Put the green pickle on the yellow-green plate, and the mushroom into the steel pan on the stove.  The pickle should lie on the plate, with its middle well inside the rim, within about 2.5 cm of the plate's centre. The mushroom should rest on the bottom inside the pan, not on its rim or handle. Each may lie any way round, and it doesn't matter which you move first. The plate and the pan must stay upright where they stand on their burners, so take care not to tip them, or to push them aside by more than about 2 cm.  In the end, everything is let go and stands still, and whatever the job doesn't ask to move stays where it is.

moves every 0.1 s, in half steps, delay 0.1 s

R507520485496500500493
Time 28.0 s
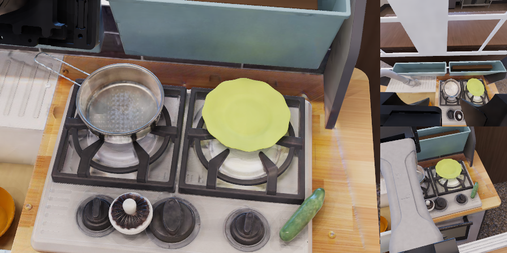C557 R473597339511566575599499486074

R513540471493498501493
R520564456488498501491
R523586445484498501495
R521592444484496501500
R521590446486494502496
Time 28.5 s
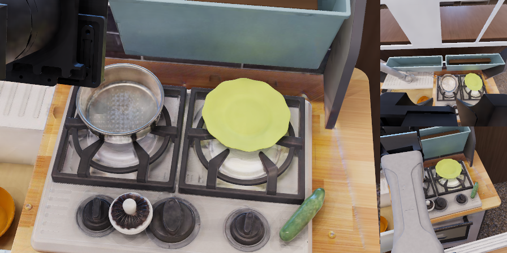C557 R477604333512568572599499484059

R522586448488492501491
R521582450488492501500
R518584451488492501494
R518582451488492501492
R515576454490492502500
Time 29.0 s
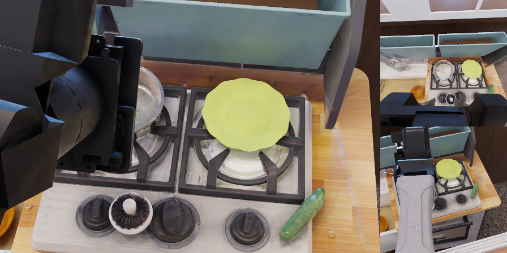C557 R482620322511574567599499485044

R510560463493492501500
R507552470493492501492
R505544476495492502494
R505544476495494502500
R502542477495494502500
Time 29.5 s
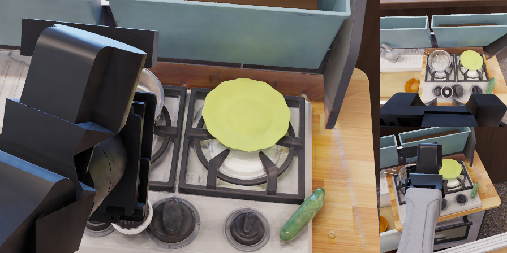C557 R485628316510576564599499486038

R499538478495494502500
R499534482495496502500
R499532482495496502500
R499532482495496502500
R500534480495496502500
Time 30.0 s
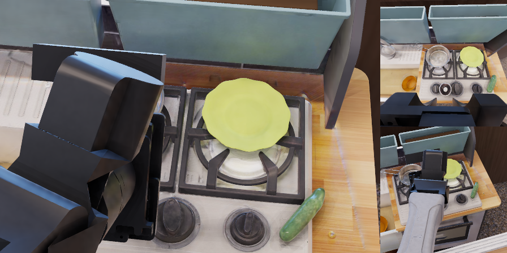C557 R486632314509577563599499488038

R498530481495498502500
R496526485495498502500
R494520489497498503500
R494520489497498503500
R494520489496498505500
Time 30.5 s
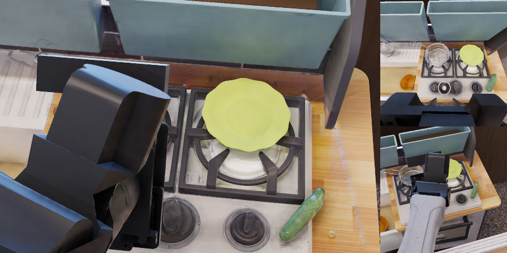C557 R487634313509577563599498488038

R494520489494498504500
R494518489494498504500
R495514491
R496510494
R497508497
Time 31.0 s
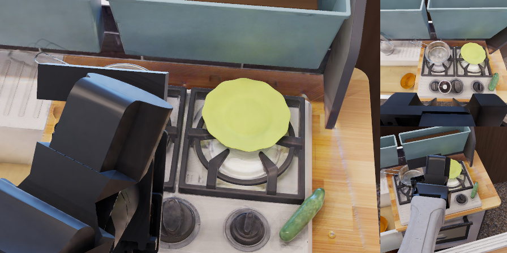C557 R487635312508578562599499489038

R497504497
R499504497
hold
hold
hold
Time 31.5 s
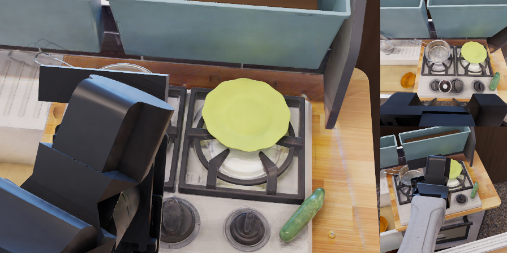C557 R486636312507578562599500489038

hold
hold
hold
hold
R503508517
R506518531
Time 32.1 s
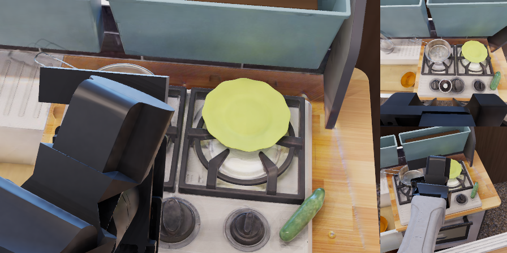C557 R486637311507579561599500489038

R506516534
R508512539506502496500
R510508540510502493500
R511512538510504493500
R511514534507504494500
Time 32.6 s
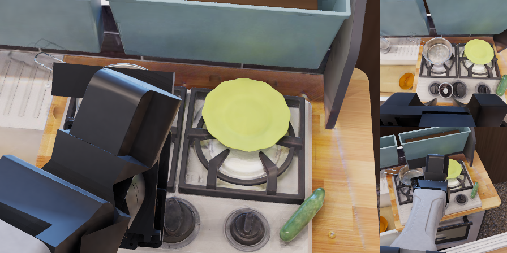C557 R487641315505580559599502490038

R510512527507504494500
R510510522507504494500
R507512519507502494500
R506514516504502495500
R504514515504502495500
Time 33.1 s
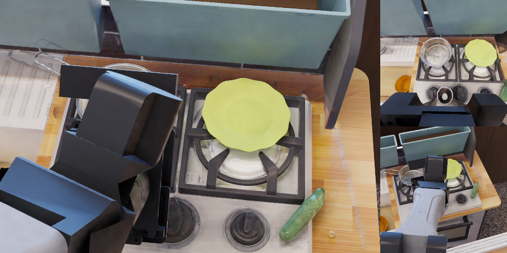C557 R487645317505580560599501490038

R505506513504502495500
R505500513506502496500
R505496513506502496500
R504498511504504495500
R505498509503504497500
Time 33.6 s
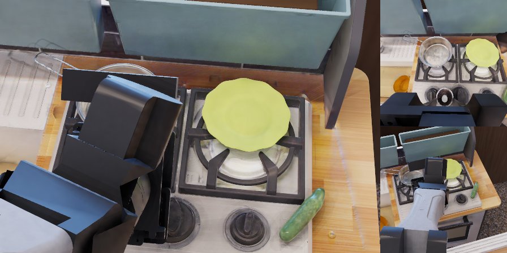C557 R487646318505580560599501490038

R503498508
R503498508
R502500505
hold
hold
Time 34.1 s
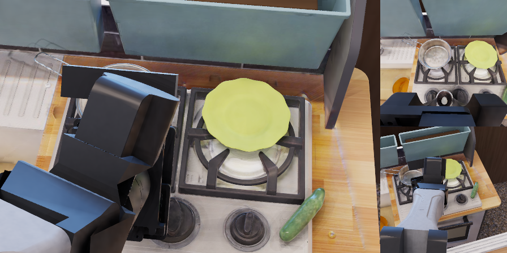C557 R488646319507579561599500489038

hold
hold
hold
R498500499500498500462
R500500500500498500462
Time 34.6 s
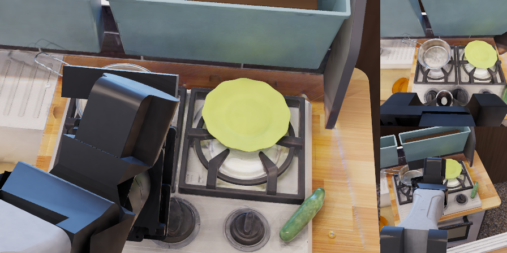C557 R488646319507579561599500488031

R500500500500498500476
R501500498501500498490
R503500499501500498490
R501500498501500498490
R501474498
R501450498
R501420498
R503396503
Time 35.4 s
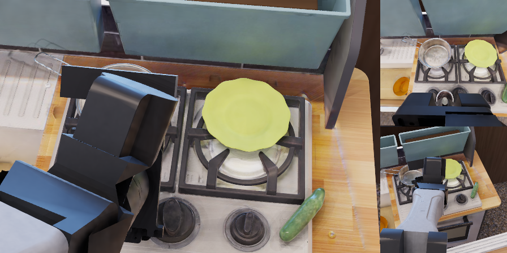C557 R487644318507579561599500488011

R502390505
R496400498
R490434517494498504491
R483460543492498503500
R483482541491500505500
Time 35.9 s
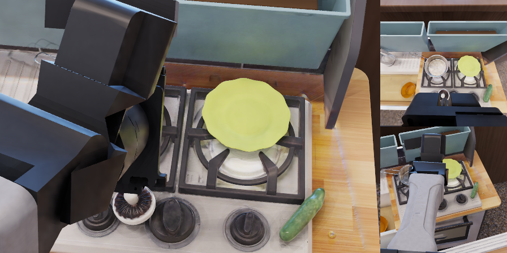C557 R489626323509576564599498489000

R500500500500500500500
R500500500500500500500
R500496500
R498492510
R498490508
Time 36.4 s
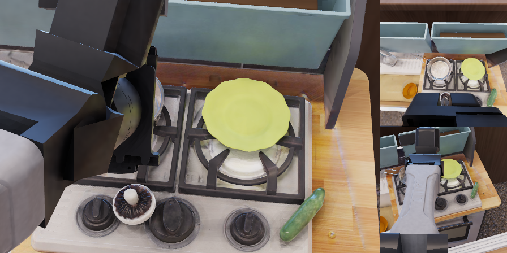C557 R487627326507578562600498491000

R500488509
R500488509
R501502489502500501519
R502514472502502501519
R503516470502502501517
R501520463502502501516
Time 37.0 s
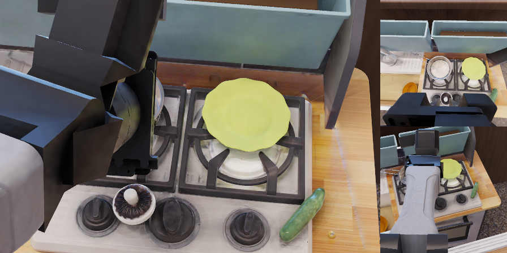C557 R487629325507579561600498491021

R502516468504500502519
R501514470505500503510
R498512475
R498508481
R498508486
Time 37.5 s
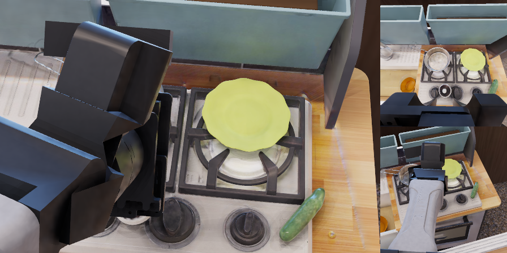C557 R487633318508579560599499489039

R499508484
R499508484
R499506484
R498504490
R498500495
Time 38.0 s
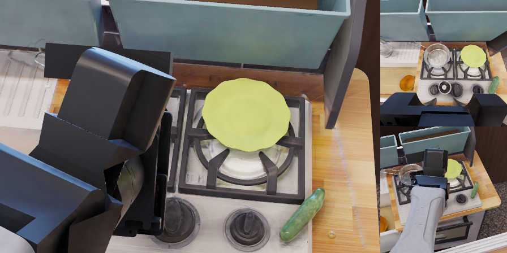C557 R487635315508579561599499489039

R497498497
R497498497
R497498497
hold
hold
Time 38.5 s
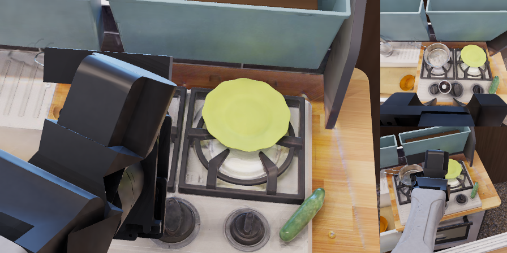C557 R487635315507578562599499489039

hold
hold
hold
hold
R501512516499502502500
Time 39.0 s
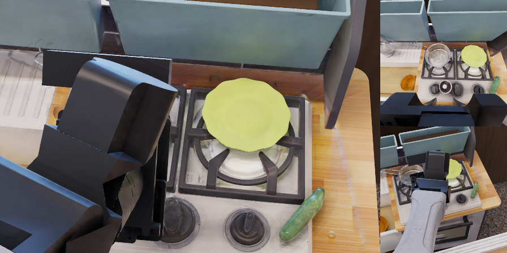C557 R487635315507578563599500490039

R501522531
R500522529
R501528527
R503528523
R504530524
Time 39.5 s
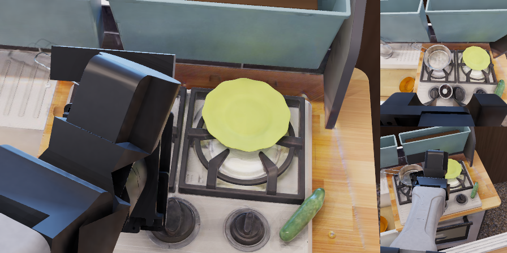C557 R487638318506577563600501490039

R502530521
R502524514
R503522512
R503524508
R502526505
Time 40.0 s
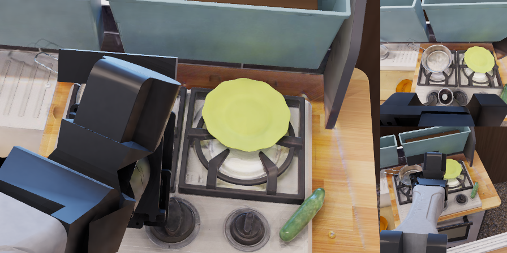C557 R488642321506577563600501490039

R500526504
R500520504
R500514504
R501510503
R499510502
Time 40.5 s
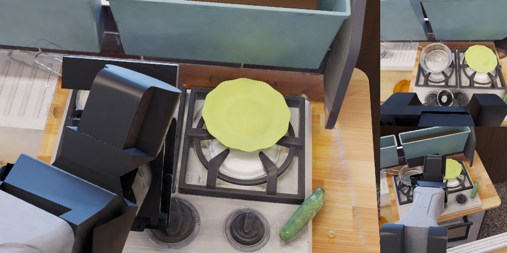C557 R488644322506577564600501490039

R498510499496504500500
R498510499
R501506498
hold
hold
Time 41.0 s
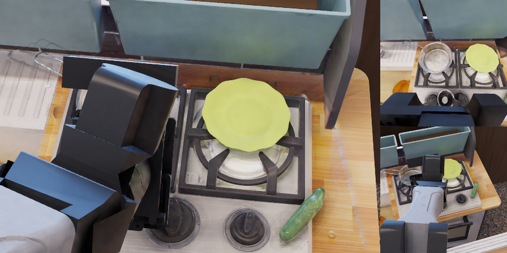C557 R488646322506578562599501489039

hold
hold
R500500500500500500462
R500500500500500500462
R500500500500500500476
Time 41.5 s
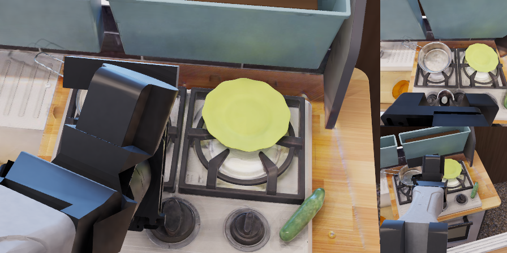C557 R488646322507578562599501488018

R500500500500500500489
R500500500500500500489
R500500500500500500489
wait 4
R500476500
R500450500
R500422500
R501398503
R501392503
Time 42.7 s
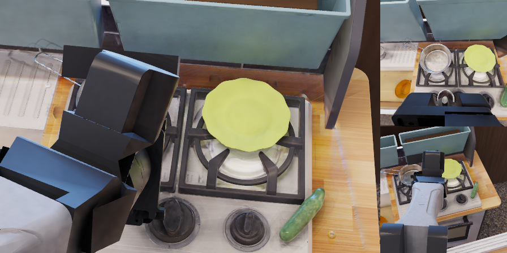C557 R488641322507578562599501488012

R496402494
R488432512495498502490
R481456536494498504490
R478478562494500504490
R481492575494502504490
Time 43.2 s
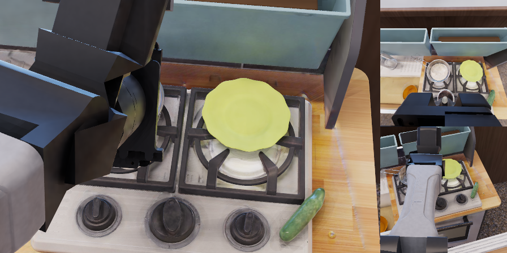C557 R487625328507577564599500490011

R486494577497504503490
R490492584
R493492592505506498490
R496494586508504497490
R499510565508504497490
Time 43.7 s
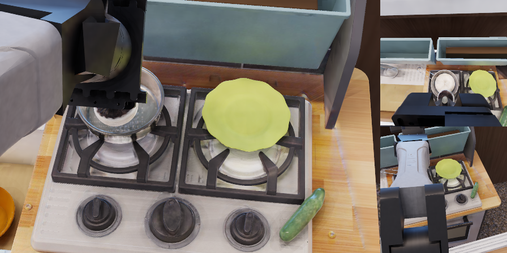C557 R483629343505581559600501491011

R503518546508504497490
R506512531508504497490
R503520521507502499490
R499526511
R499532506
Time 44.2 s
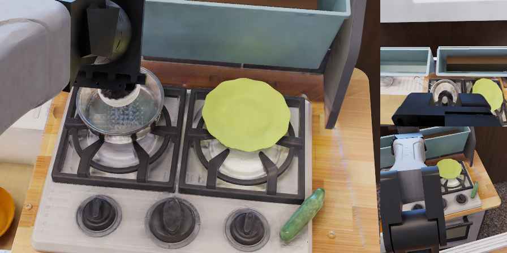C557 R484633350507579561599500489011

R498528504
R499522506
R498516508
R500516509
R499518506
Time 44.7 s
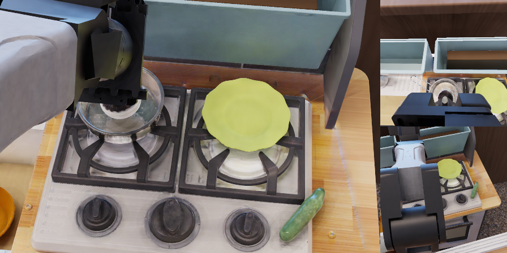C557 R483638349507579561599500489011

R498518504
R498514504
R498506504
R499502506
R498502504
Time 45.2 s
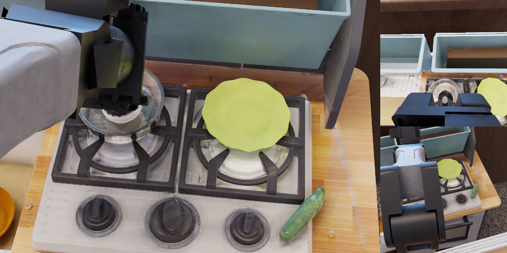C557 R484640350507578562599500489011

hold
hold
hold
hold
hold
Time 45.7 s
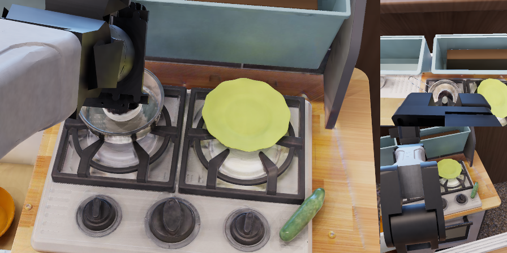C557 R484640350507578562599500489011

hold
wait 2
R500498500500500500526
R500500500500500500526
R500500500500500500524
hold
